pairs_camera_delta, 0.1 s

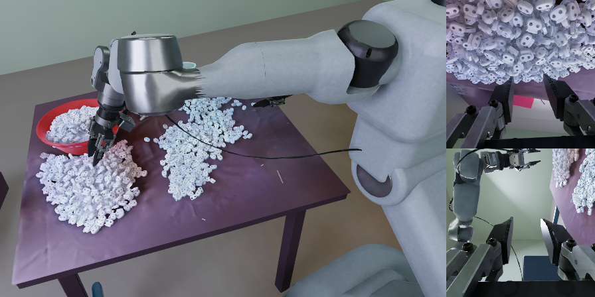R 100 -145 1111, -80 38 -47, -1 77 63, 34. L -356 27 1004, -42 78 46, 54 62 -57, 33. Camera 784, 0 -77 -64

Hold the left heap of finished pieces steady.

R: position x=+0 y=+0 z=+0 rotation rx=-0.1 ry=+0.0 rz=+0.1 grip=+1 | L: position x=-1 y=-3 z=+0 rotation rx=+0.4 ry=-0.2 rz=+0.1 grip=+1
